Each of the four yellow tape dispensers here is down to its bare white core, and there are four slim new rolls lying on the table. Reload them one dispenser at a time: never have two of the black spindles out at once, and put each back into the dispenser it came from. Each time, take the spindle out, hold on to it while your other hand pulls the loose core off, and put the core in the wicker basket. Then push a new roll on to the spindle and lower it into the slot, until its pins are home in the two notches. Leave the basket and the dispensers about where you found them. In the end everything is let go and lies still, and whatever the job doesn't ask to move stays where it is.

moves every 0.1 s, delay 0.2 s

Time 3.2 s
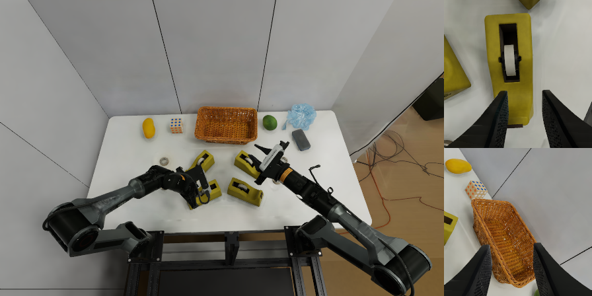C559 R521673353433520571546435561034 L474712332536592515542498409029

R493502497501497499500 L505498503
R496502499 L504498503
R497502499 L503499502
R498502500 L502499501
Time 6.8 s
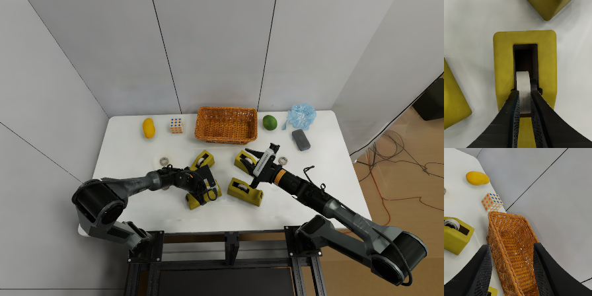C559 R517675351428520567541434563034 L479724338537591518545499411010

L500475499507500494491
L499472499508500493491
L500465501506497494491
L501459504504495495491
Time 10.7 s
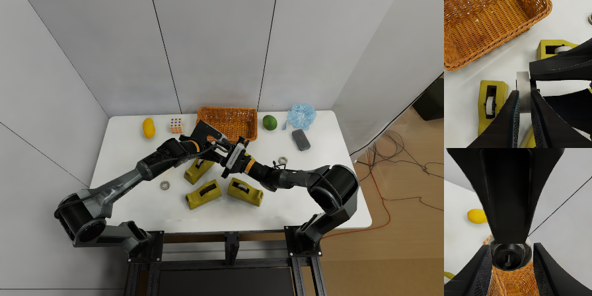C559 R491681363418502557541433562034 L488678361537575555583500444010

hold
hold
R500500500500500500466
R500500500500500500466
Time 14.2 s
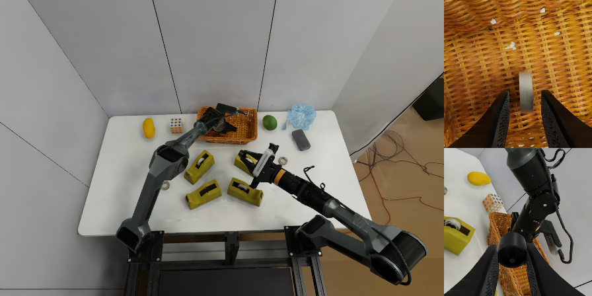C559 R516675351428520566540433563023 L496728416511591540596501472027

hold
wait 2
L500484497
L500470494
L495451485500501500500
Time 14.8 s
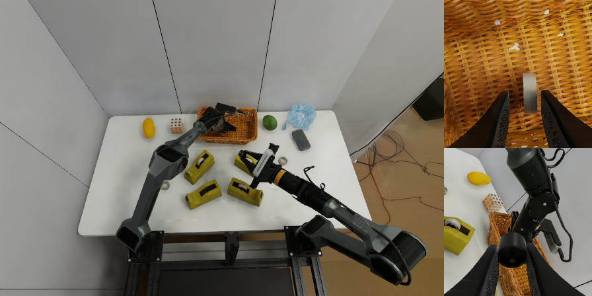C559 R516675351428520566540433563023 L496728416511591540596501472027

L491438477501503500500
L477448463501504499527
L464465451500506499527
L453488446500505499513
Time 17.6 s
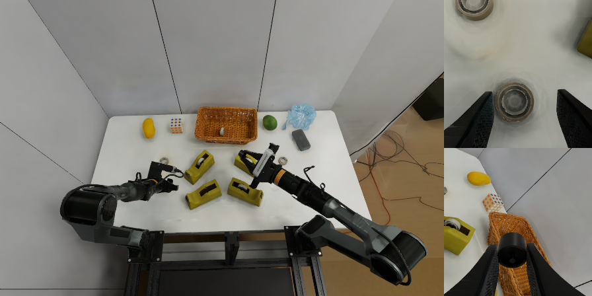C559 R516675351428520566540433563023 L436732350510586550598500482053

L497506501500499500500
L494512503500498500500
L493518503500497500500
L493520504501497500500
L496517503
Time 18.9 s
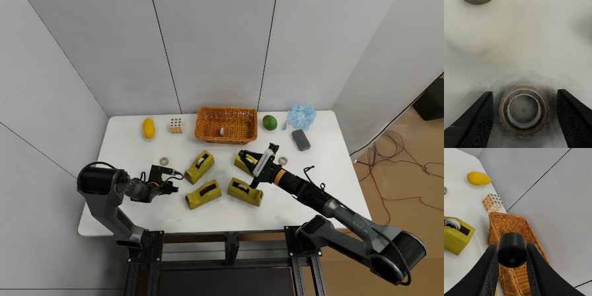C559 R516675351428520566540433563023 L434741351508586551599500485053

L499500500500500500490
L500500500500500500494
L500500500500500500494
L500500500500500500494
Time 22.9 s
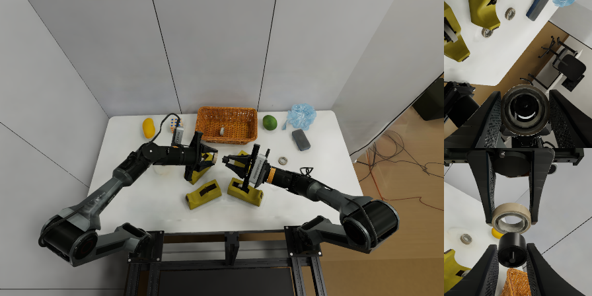C559 R502673344407502537525429566023 L493672346578557527527431567040

L509500500
L503500503
L500500503
L500501502
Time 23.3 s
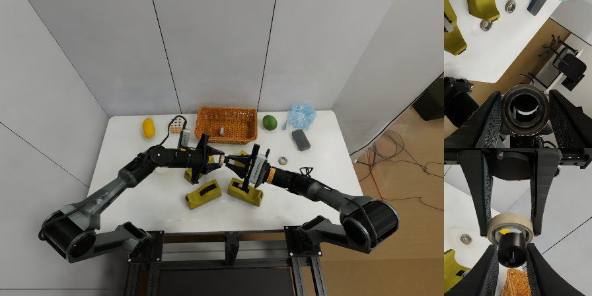C559 R502673344407502537525429566023 L497672345577557528526431567040

L500501502
L499501502
L499501502
hold
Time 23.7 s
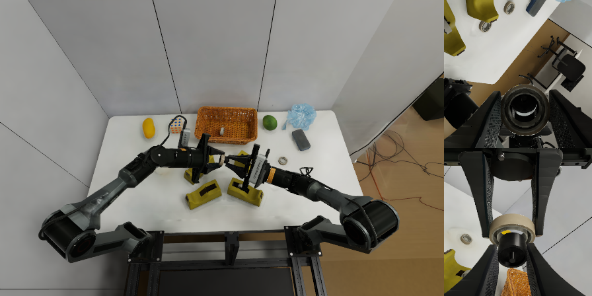C559 R502673344407502537525429566023 L497672345577557529526431567040

L500502503
L501504504
L502504505
L503504505
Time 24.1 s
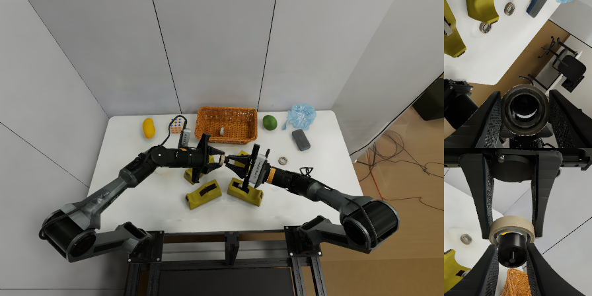C559 R502673344407502537525429566023 L497673346577557529527431567040

L505503502500502498500
L506502500499503497500
L507501499497509492500
R499499498 L507501497493514487500
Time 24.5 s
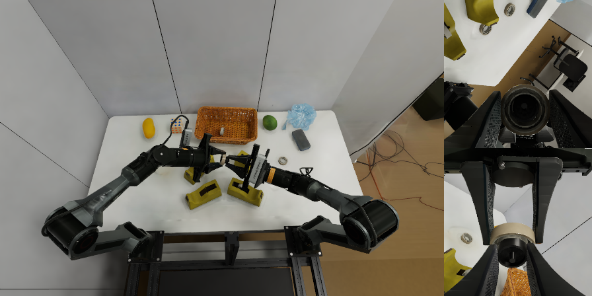C559 R502673344408503538525429566023 L498673347578556528527430565040

R499499497 L509499494492518483500
R499498497 L509497493491520481500
R499498497 L507496494494514486500
R499498497 L504496495497508491500
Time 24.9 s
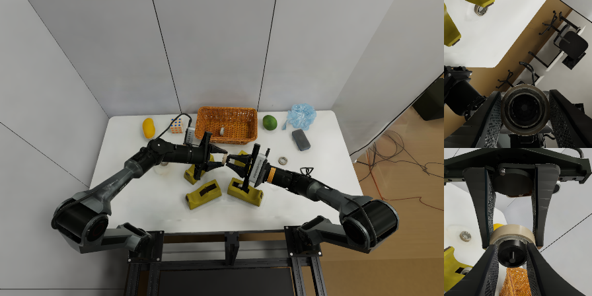C559 R503673345408503538525429566023 L500674347588546511528430566040

R499498498 L502496496499503495500
R499499498 L502496496500502497500
R499499498 L502496496499502497500
R499499498 L502496497
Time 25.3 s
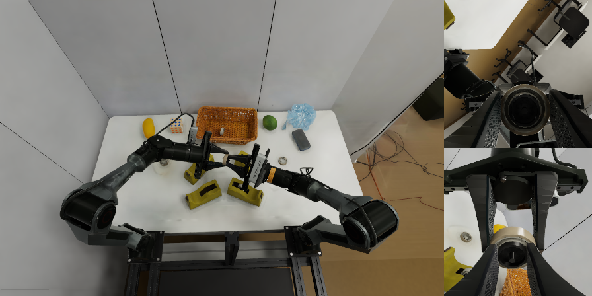C559 R502673345408503538525429566023 L501674347591541506527430566040

L502497496
L502497497
L502498497
L502498497
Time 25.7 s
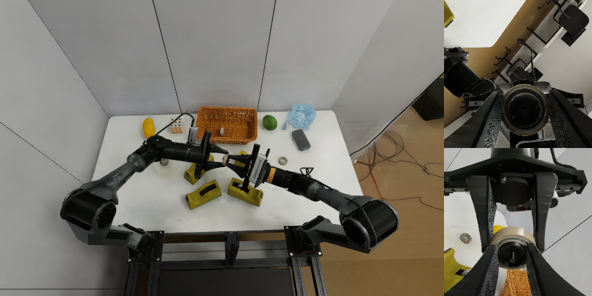C559 R502673344407502538525429566023 L501674347592540505527430566040

L502498497499501499515
L502498497499501499515
L501498498500500499508
R503502504
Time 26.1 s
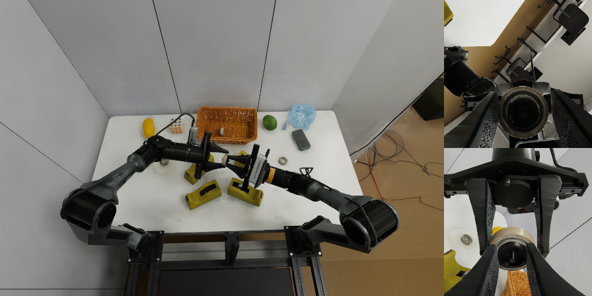C559 R501672343407502536524429566023 L501674346592539504527430566053

R503503506499503499490 L489497502501496500500
R502503507499503499490 L479496505502493500500
R498505512498505500490 L471496511514496509500
R494507518498507500490 L468496516526500518500
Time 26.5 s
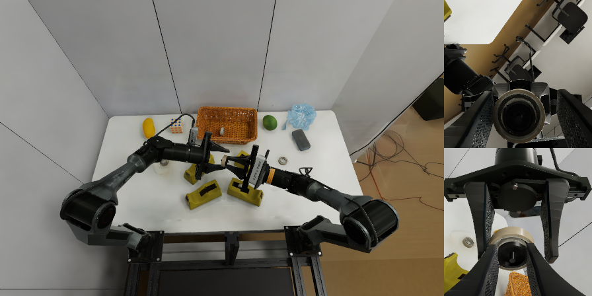C559 R501672343407502536524429566023 L499673346592538506524430567054

R492509521498508500490 L471497516535506526474
R492510523498508500490 L474497517540509530474
R492511522497508500490 L478497516541512531487
R492511522497507500490 L482497514541514531500
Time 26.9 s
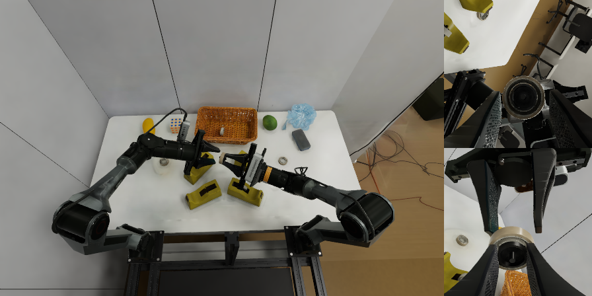C559 R499674347409501541529429565023 L491672349582555515545421542029

R492510521498507500490 L484496515541514531500
R492510521498507499490 L485495516541515531500
R491509521498507500490 L487493517541516530500
R491510521498507500490 L489492517540517529500
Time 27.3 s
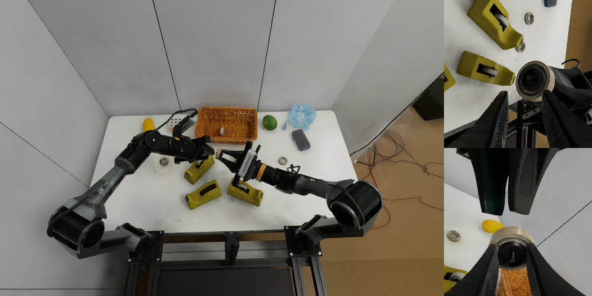C559 R496676353412501547533431564023 L487673351563573526576435499029

R491511521497507500490 L493493517540519529500
R491510520498507500490 L497493518539520529500
R492509519498506500490 L501496518533518525500
R493508517498506500490 L505499518527515520500
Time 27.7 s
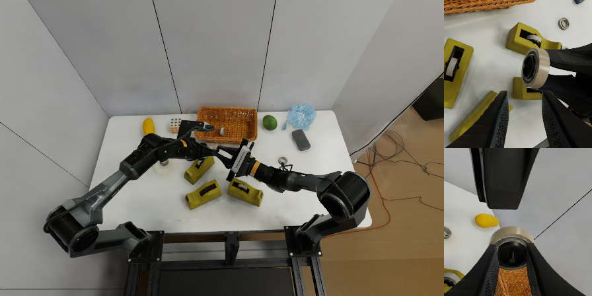C559 R492679359415502553538432563023 L484674354544579543587473460029

R496506512498504500490 L504500514517509512500
R498504507 L503499509509505506500
R500504504 L501497507505502502500
R500505502 L502496505504501500500
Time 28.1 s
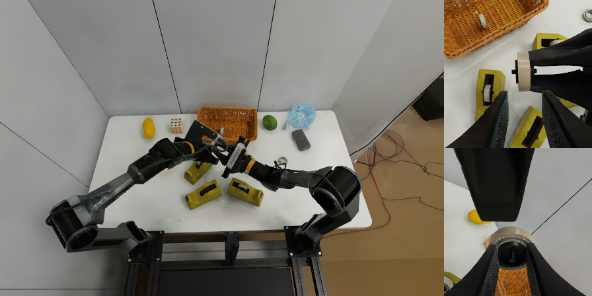C559 R491680363418502557541432562023 L485675357536577553584498445029

R500505502 L502496505504500499500
R500505502 L501496505503500499500
R500504502 L501496504
R499503502 L500498503
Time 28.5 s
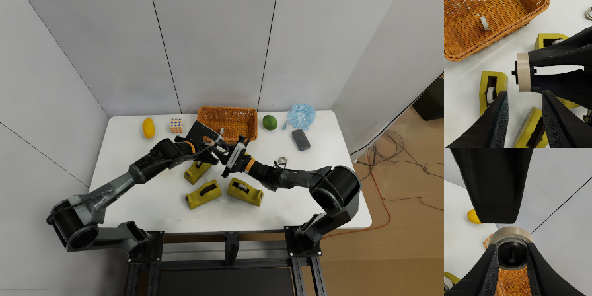C559 R491680363418503557541433562023 L485674357536576554583500444029

R500501501 L500498502
L500499502
hold
hold
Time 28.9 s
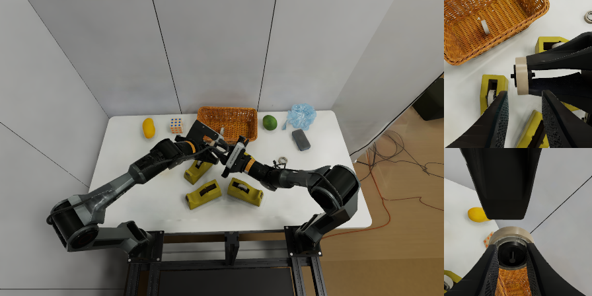C559 R491681363418503557541433562023 L485674358537575554583500444029

hold
L503504505
L505509510
L506511512
L506511511
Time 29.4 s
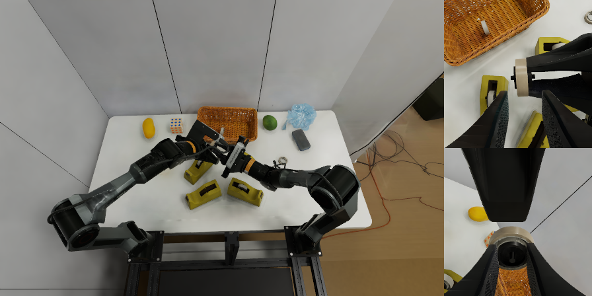C559 R491681363418504557540433562023 L486675359537575554583500444029

L504507506
L502504502
hold
hold
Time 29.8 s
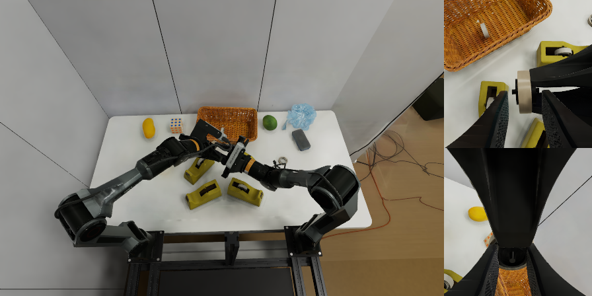C559 R491681363418504557540433562023 L488678362537575555583500444029

hold
L499502500
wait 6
L500500500500500500472
L501500500500500500472
L501500500500500500487
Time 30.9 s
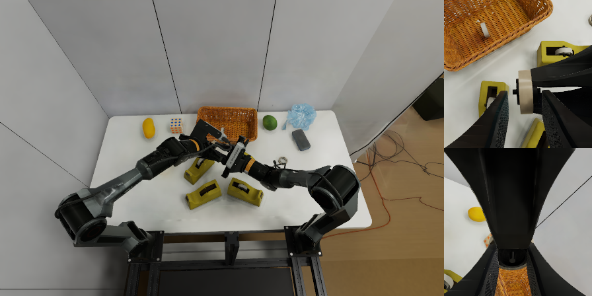C559 R491681363418504557540433562023 L488678362537575555583500444013

L500500500500500500491
L500500499500500500491
L500500499500500500491
R500500500501500500524
R500500500501500500524
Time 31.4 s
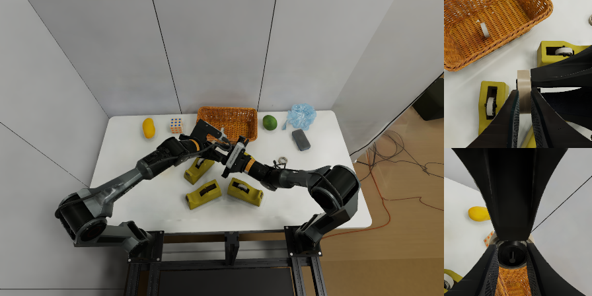C559 R491681363418504557540433562023 L488678362537575555583500444010

R500500500500500500518
hold
R509500493 L493500505500501499491
R517500487 L486500509
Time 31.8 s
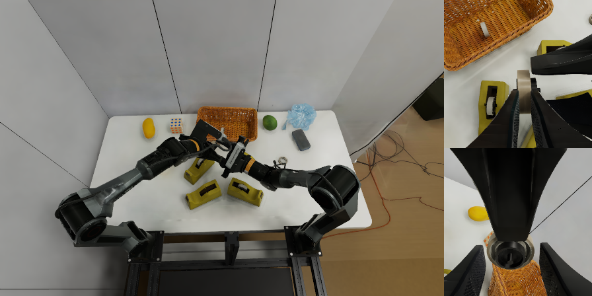C559 R491681363418504557540433562045 L488678362537575554583500444010

R531498479497503497500 L480511501497506500491
R541496476495506494500 L479520489495510500491
R547495477492509491489 L485532470494518503491
R549497480490510489489 L493539456493522506491
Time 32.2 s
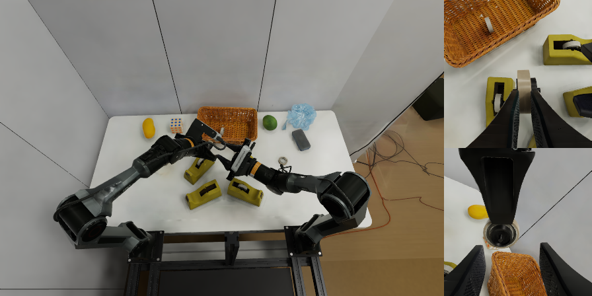C559 R499678357420504559541432561045 L481683362538578550580499440010

R544499484490509491494 L497543451494525508491
R538501487491507492500 L498546451494526508491
R523506492494504494500 L499548459495524508491
R512508497496502496500 L501550468497521507491
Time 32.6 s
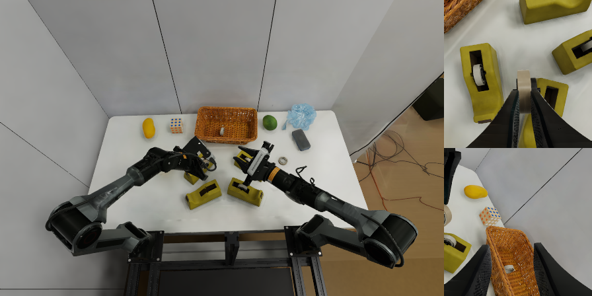C559 R514673352426515566542433561035 L478698347542585531562499422010

R505508500497501498500 L502543482500513505491
R503507501497501499500 L503538490502507503491
R502506500 L503521496502503501491
R502506500 L503509499
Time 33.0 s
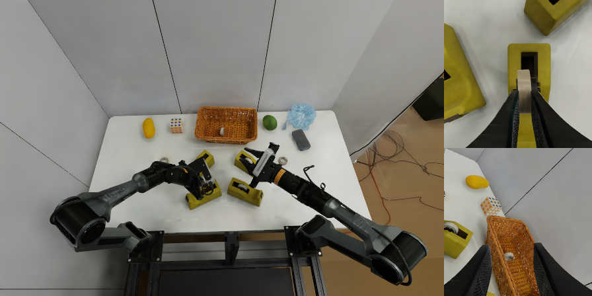C559 R516674351427518566540433562035 L478713339540589522546501411011

R502505500 L503501499
R502503500 L503500498
L502501498
L502501498
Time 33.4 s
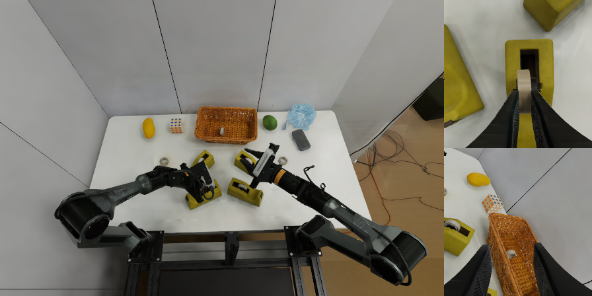C559 R516675351428520567540434563035 L478715339540589523546502411011

L501501498
L501500499
hold
hold
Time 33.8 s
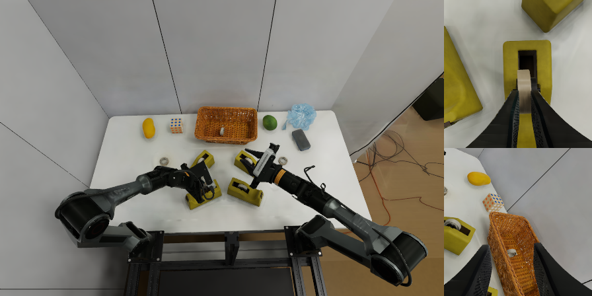C559 R517675351428520566540434563035 L479715339541589523546502411011

hold
L501500499
L502501499
L501503499499501500491
L501504500499500501491
L500505501499500501491
L500505501498500501491
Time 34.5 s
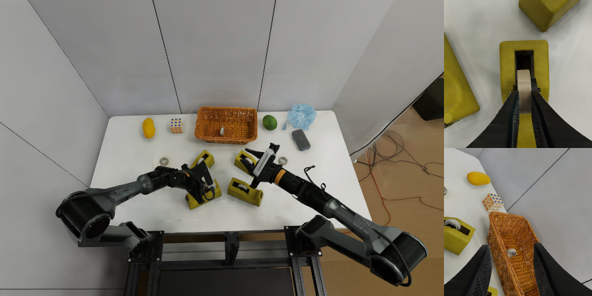C559 R517675351428520567540434563035 L479716338541589521545501410011

L500502502
L500500503
L500498503
L500498502
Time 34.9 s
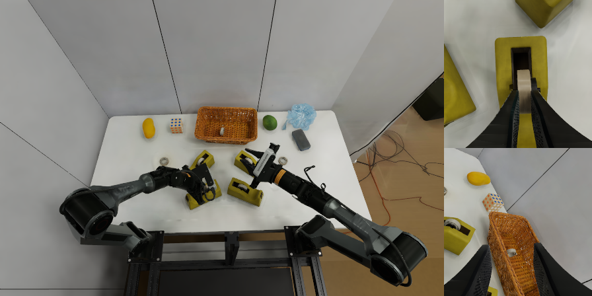C559 R517675351428520567540434563035 L479718338540590519544500410011

L500498502
L500498502
hold
hold
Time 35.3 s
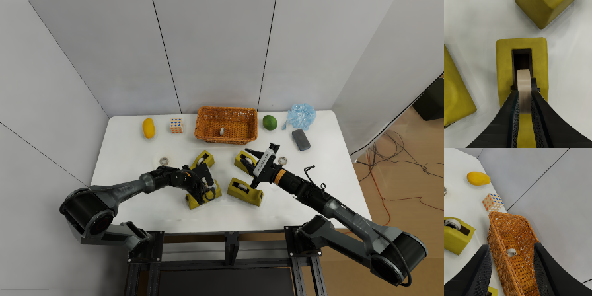C559 R517675351428520567540434563035 L479718338540590519544500410011

hold
hold
L499500501500499500491
L499500502
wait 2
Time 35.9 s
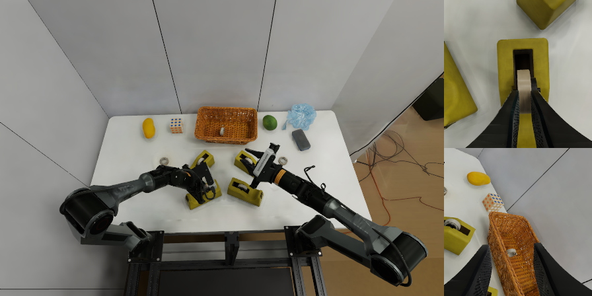C559 R517675351428520567540434563035 L479718338540590519545500411011

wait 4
L500502501
L500505501499499501491
L500505501
L500505501499499501491
L501504501
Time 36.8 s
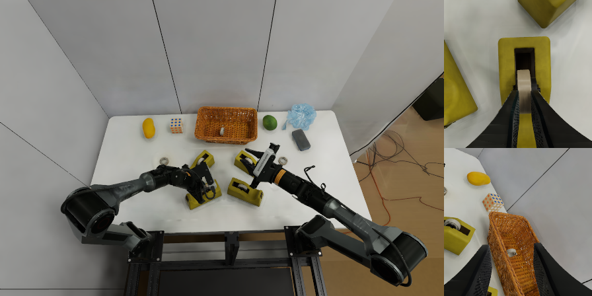C559 R517675351428520567540434563035 L479719338539590518545499411011

L501504502499500501491
L501505502499500502491
L501506501
L500508500498500502491
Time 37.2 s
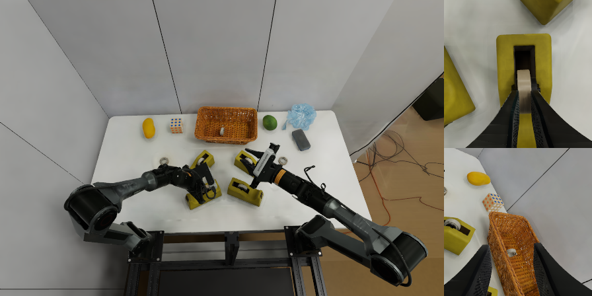C559 R517675351428520567540434563035 L479720339538591517545498411011

L500509500498500502491
L501509501498500502491
L501509501498500502491
L501507501
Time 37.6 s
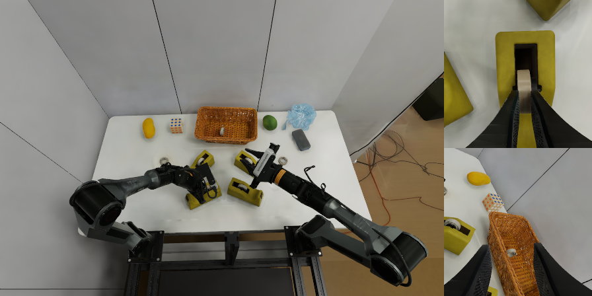C559 R517675351428520567540434563035 L479723339535592514545497411011

L501504501
hold
hold
hold
